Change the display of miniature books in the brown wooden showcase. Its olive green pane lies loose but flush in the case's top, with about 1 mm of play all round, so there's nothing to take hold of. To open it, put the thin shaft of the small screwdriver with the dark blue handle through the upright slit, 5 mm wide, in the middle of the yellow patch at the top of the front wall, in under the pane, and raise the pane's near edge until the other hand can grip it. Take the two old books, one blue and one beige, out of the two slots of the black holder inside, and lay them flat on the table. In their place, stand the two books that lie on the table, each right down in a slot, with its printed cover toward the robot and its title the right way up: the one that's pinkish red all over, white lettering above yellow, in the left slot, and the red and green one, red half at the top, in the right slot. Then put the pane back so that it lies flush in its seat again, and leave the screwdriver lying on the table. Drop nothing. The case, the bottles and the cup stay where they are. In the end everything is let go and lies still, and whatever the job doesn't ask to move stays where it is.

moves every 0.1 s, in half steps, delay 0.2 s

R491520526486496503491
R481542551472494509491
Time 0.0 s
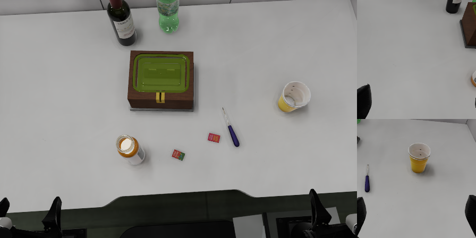C575 R578657257494552585599494510099 L427663252497560580600498505099

R464568576460494508482
R453582590456496506486
R450582586462496498479
R455556560478496499485
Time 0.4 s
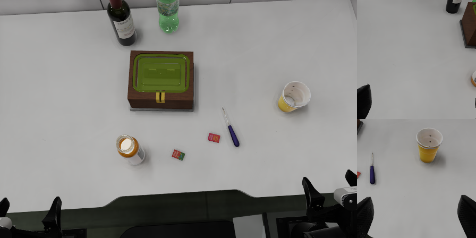C575 R574665265489566574599500514081 L427663252497560580600498505099

R453556562484500493493
R440566571487496489485
R422576578489492487485
R406580577492486492485
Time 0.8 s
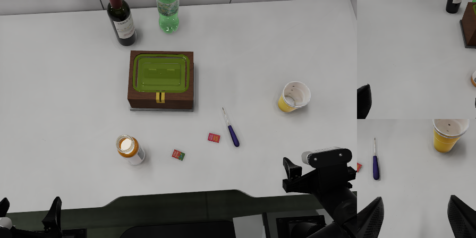C575 R566676276489578561599501517060 L427663252497560580600498505099

R396582577494484496491
R390588573492482504495
R386592568490482507500
R409580552490484509500
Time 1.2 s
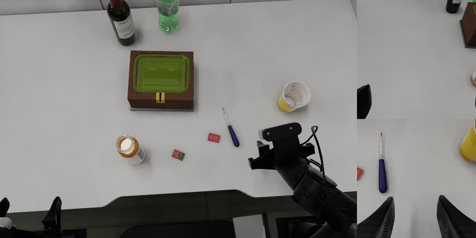C575 R552692288491584553597495524041 L427663252497560580600498505099

R430568537490488509500
R459540520494494508500
R479518511496498504500
R492502508
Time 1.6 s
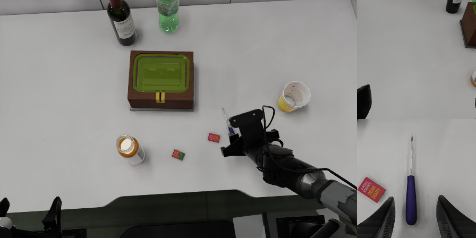C575 R539706295484587546595501532040 L427663252497560580600498505099

R498500508
R498500506
R500500506
R500500506
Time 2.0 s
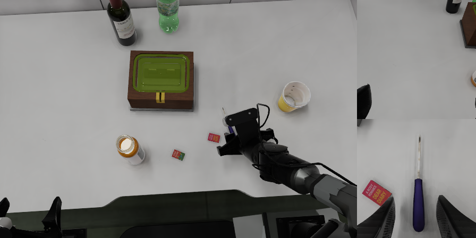C575 R537707296483588545595502532040 L427663252497560580600498505099

hold
hold
hold
hold
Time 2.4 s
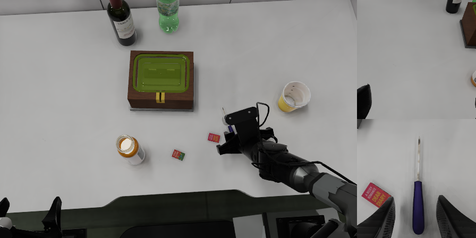C575 R537707296483588545595502532040 L427663252497560580600498505099

R500506504500500500493
R502512506498500498493
R500520508496500498493
R500522506494500498500
R498518504
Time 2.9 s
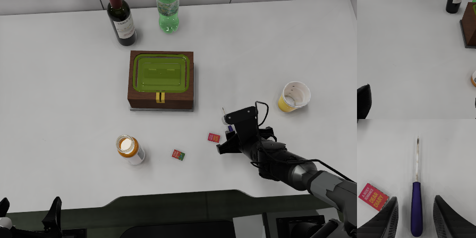C575 R537708297484588544595501532033 L427663252497560580600498505099

R498516502496500498500
R498516502496500498500
R500518500496500496500
R500512500
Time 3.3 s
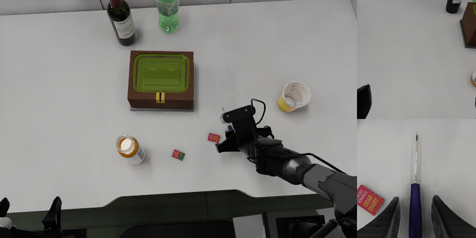C575 R537711298485589542595501532030 L427663252497560580600498505099

R500510500
R500510500498500498500
R500508500
R498504500
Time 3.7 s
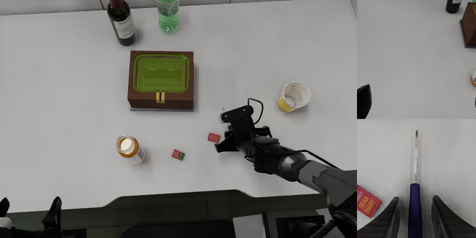C575 R537714298487591540595500532030 L427663252497560580600498505099

hold
hold
hold
hold
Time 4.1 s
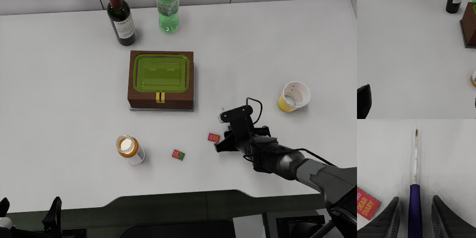C575 R537715298487591540595500532030 L427663252497560580600498505099

R500502498
R500506498498500498500
R500504498
hold
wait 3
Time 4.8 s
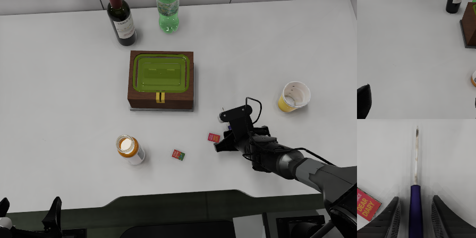C575 R537715298487591539595500532030 L427663252497560580600498505099

R502504498
R502508498
R502506498
R502506498
R502506496
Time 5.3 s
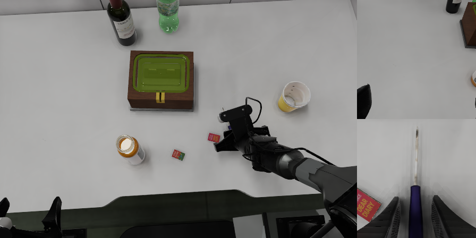C575 R537715298487591540595500531030 L426663252497560580600498505099

R502506496
R502506496
R502506496
R502506496
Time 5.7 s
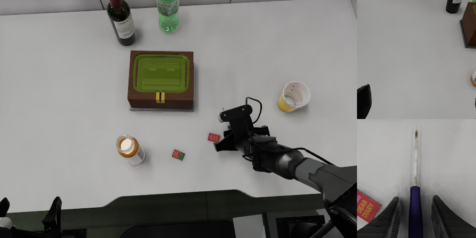C575 R537715298487591540595500531030 L426663252497560580600498505099

R502506496
R504500494
R506492490500500500500
R506494490500500500476
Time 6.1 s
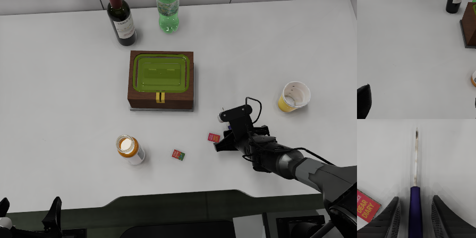C575 R537715298487591540595500532030 L426663252497560580600498505099

R504494492500500502476
R504494494500500502490
R504494494500500500495
R504496494500500500495
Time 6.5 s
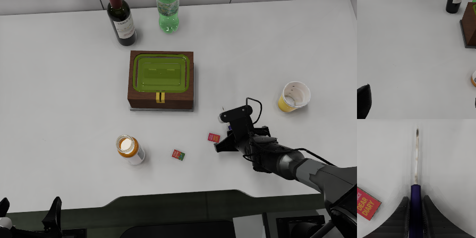C575 R537715298487591539595500532012 L426663252497560580600498505099

R504496496500502500495
R498484498504502504490 L511508525495500486491
R492474500506502504490 L520518549487500473491
R461448510511506513490 L536524580484492455480
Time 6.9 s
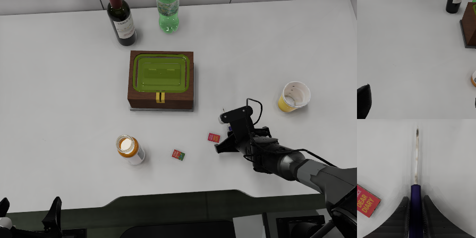C575 R537715297487591539595500532012 L427663253497561579600498505097

R433428521515510517490 L547524600483484447484
R411402520513526525490 L548512617489472441477
R399386513508540530490 L550500627493466438484
R403386487492550536490 L547496633499458438477
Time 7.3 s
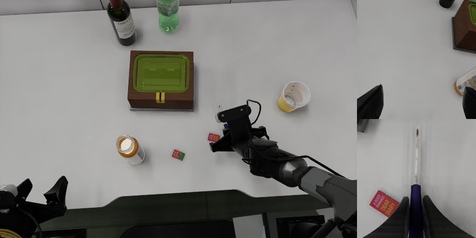C575 R531707298483588545596504529012 L432667265508569572597477511071

R410392467478554539490 L541494638505454440484
R398414461466542542490 L539494644509452438479
R384436460464528542490 L537496646511454436485
R368460487476506539490 L547502647513462431487
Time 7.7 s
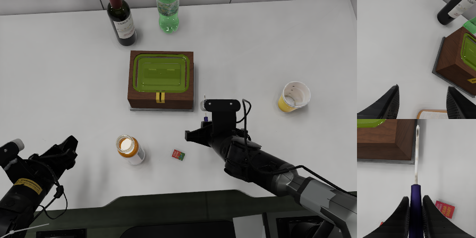C575 R515689297478586547597523502012 L438669286514568572578447534041

R361482511488490535490 L557508647516466427494
R391508525497486522490 L586518632512480419500
R417522528503486514490 L612524618509490408500
R451520522504492506490 L622524578502502418500
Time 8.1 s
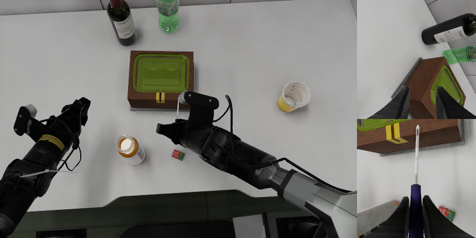C575 R496684295464586536591541492012 L446673309520559578545424546024

R471514515502494502490 L616522546499510432500
R482500509 L571510522500508460500
R484494507 L538500510501506480500
R486490507 L516494505502504492500
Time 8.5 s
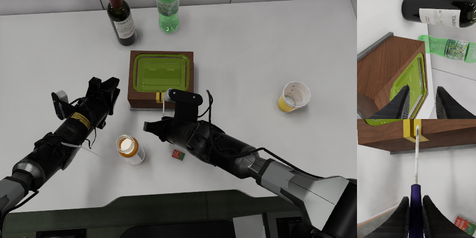C575 R489689297461586534590543496012 L462679322540547579508412548024

R488490507 L510494504
R488490507 L508494504
R488492507 L508496504
R490494505 L506496502
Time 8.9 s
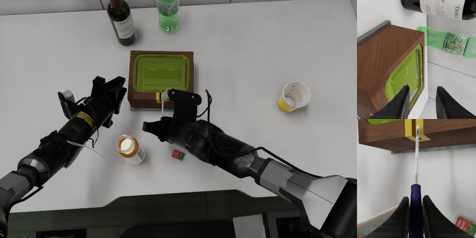C575 R489689297461586533590543496012 L464679322543545579504412548024

R494496504 L504498500
R496496502
hold
hold
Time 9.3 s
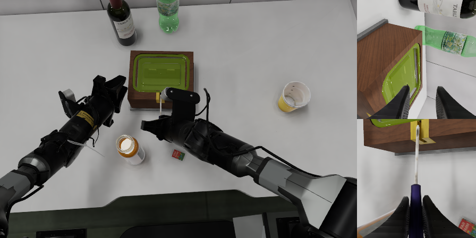C575 R488688298460585534590544497012 L465679323544543579503412547024

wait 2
R502504500
R504508500
R506512500498500498490
R508516496
R508518494496500494490
R506518496498502494490
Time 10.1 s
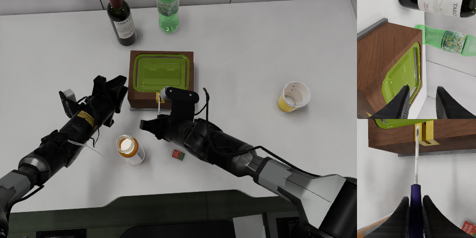C575 R487688298459584535589545498012 L465678323544543579503412547024

R506518496
R506514498
R504512498
R502510496498498496490
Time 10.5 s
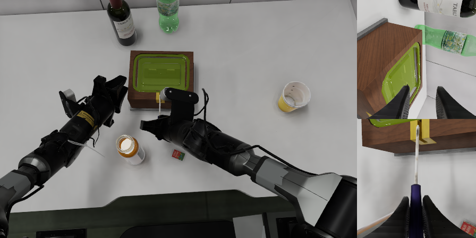C575 R487690298460585534590544496012 L465678323544543579503412547024

R502510496
R502510496
R502508498
R502506498
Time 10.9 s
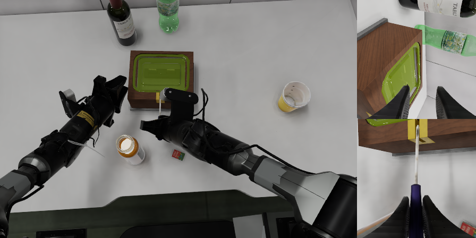C575 R487691298461586534590543497012 L465678323544543579503412547024

R502504498
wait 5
R502506498
R502512500498500498490
R504514506496502496490
R503516512
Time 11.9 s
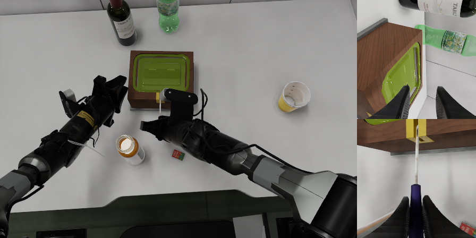C575 R487692298461586533591542497012 L465678323544543579503412547024

R503510524502502498490
R502504532508500498490
R504506536512500499490
R506508536516500499490
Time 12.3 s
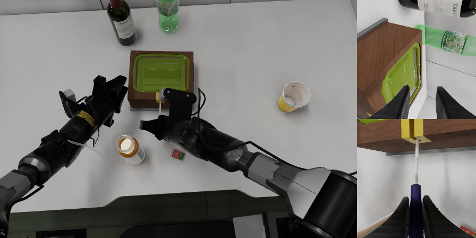C575 R487694299463587532591541496012 L465678323544543579503412547024

R503492530518500501490
R499476520518500503490
R501470512518500503490
R504464508518500501490
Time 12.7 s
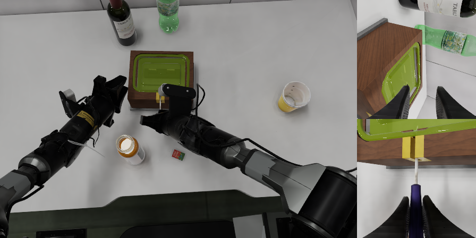C575 R487695304463585539592540500012 L465678323544543579503412547024

R501454510516502503490
R497448514516500503490
R499460514512500501490
R501472512508500500490
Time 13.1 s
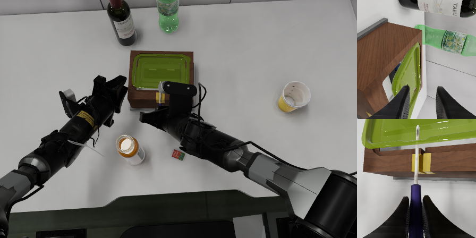C575 R487690307463580546591541503012 L465678323544543579503412547024

R502482506 L505506510500498498500
R502486504 L509510518498498496500
R504486504 L515514527
R504486504 L516514531500496496500
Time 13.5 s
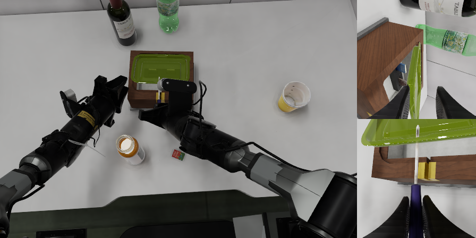C575 R487687308462579548591541504012 L466679323544544578503412547024

R504486504 L515510527
R502490502 L511508525
R502494502 L507506522
L507506520
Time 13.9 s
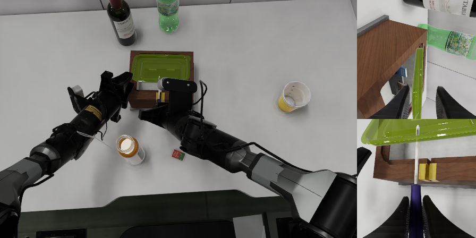C575 R487686308462579549591541504012 L468682327544544578501413548024

L507504518
L505502512
L505502512
L507502514
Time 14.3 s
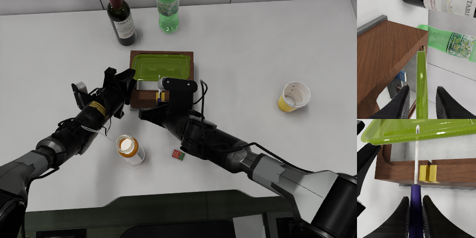C575 R487685308462578549591541505012 L470684329544544578500413549024

L507502514
L503500510
L500498506
L500496504
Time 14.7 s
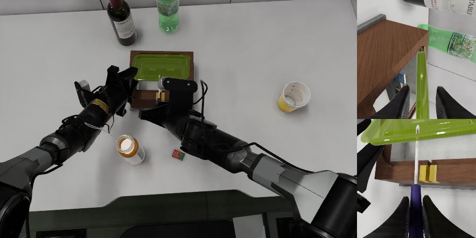C575 R487685308462578550591541505012 L471685331544544578500413548024

L500496504
L500496504
L498496502
hold
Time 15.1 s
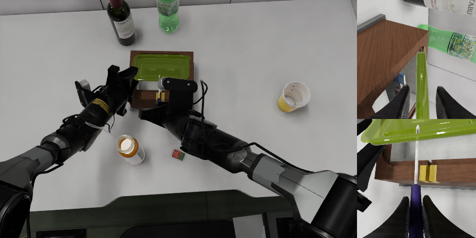C575 R487685308462578550591541505012 L471685332544543579500412548024

hold
hold
L500500500500502500476
L500500500500502500476
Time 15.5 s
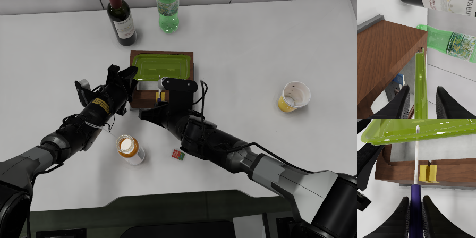C575 R487685308462578550591541505012 L471685332544543579501412548024

L500500500500500500490
hold
hold
hold
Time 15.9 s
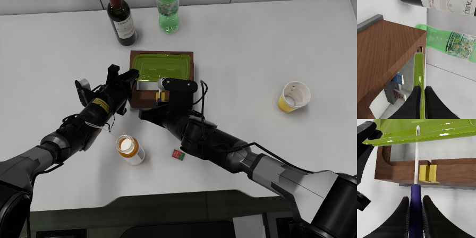C575 R487685308462578549591541505012 L471684332544543579501412547003

L498488500502500500498
L496474498504500498498
R509500486498500498490 L482452505508496496498
R515500473494500496490 L467432510510490495498
R555490487498504492490 L445406511512482493498
R588486502501508486490 L433386511512478493498
R619492522507506480490 L441358511520482493498
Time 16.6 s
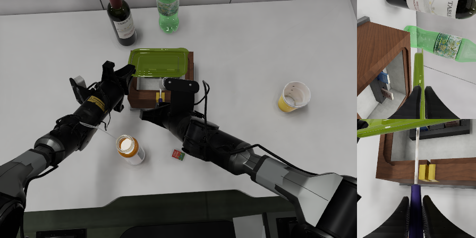C575 R488684307463578550591541504012 L469677333543539582498410544003

R642502539511504473490 L455342512526486495498
R646546537508494462490 L457340524528488499498
R639584531502486456490 L452344536530486503498
R611620518494474456490 L450382540522486505498
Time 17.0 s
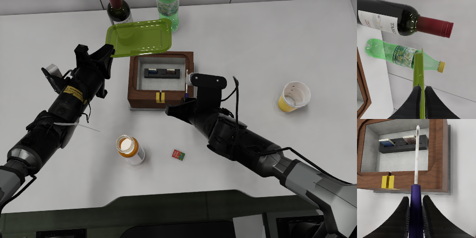C575 R507681311472579554595532502012 L460655336536527590491405531003

R586636508490466457490 L448418539516486507498
R556634501486466465490 L465458522508490504498
R538622494485470473490 L484482509504494504498
R518588499487480485490 L494498504
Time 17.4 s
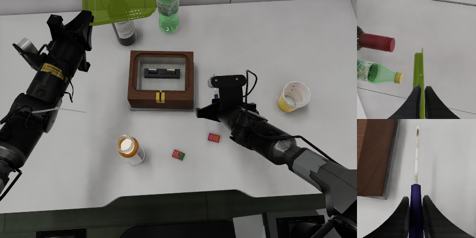C575 R525698314486586550599509514012 L452636343529515595491402518003

R504562502490488492490
R502540498492496496490
R500528498494500498490
R500518498
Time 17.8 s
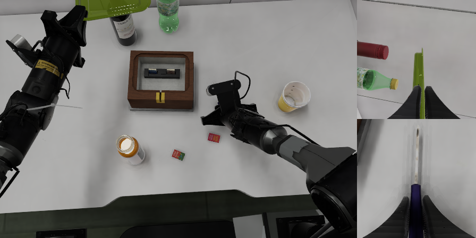C575 R529711314489590543597500524012 L451635343527514595492402516003

R500514498
R500510500
R498510500
R498510500
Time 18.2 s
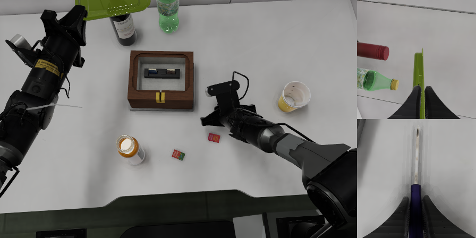C575 R529713314490590542597499524012 L450635343526514595492402517003

R500510498
R500508498
R500504500
hold
hold
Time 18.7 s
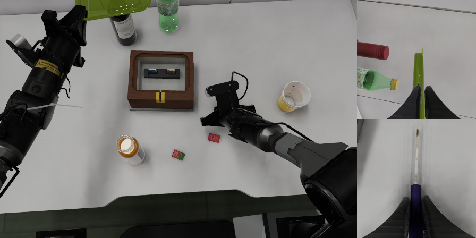C575 R529714314490591541597499524012 L451635343526514595492402517003

hold
hold
R500500500500500500523
R500500500500500500523
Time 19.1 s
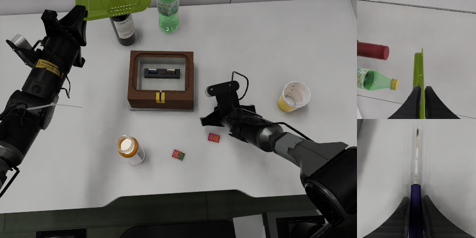C575 R529715314490591541597500524012 L451635343526514595492402517003

R500500500500500500516
hold
hold
hold
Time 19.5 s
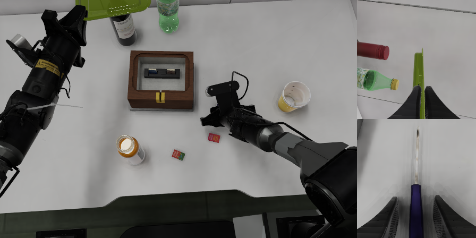C575 R529715314490591541597500524033 L451635343526514595492402517003

hold
R500482496504498500500
R500464492506498498500
R494422510516502497500
R493390528524508495500
R483372555528524499500
R474368579528538507500
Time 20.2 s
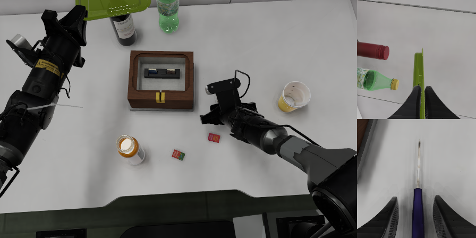C575 R528707315489588546597499524033 L451635343526514595492402517003

R448382587523544515500
R426396586521544521500
R391442563517530515500
R368478541514518509500
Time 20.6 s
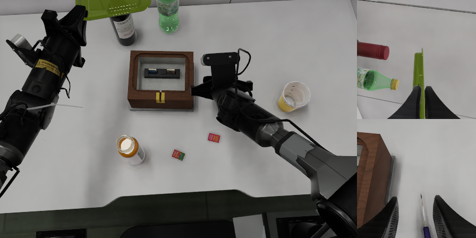C575 R521687330495579561600503505033 L451635343526514595492402517003

R373510514510504500500
R390524497508498496500
R436534493504498492500
R468538496500500490500
